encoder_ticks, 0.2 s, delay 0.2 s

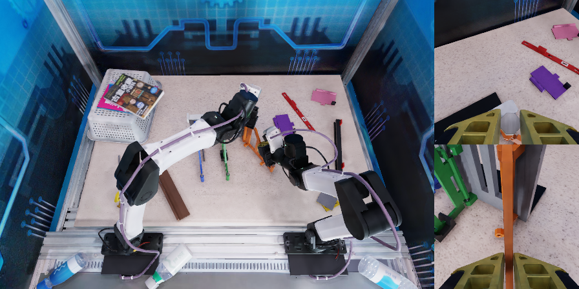R joints 18 83 25 27 -14 -9, 335 -149 96, 71 50 -50, 57 -82 0, 5. L joints -49 113 96 -18 -19 -13, 408 -93 233, 75 -39 -54, -45 -89 1, 14. Camera -151 12 970, 49 1 -87, 0 -100 -1
2257,2987,2327,2354,1887,1950,5,1492,3330,3145,1846,1837,1899,14

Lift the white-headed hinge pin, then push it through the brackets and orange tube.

2257,2987,2327,2354,1887,1950,0,1492,3351,3117,1891,1838,1900,11
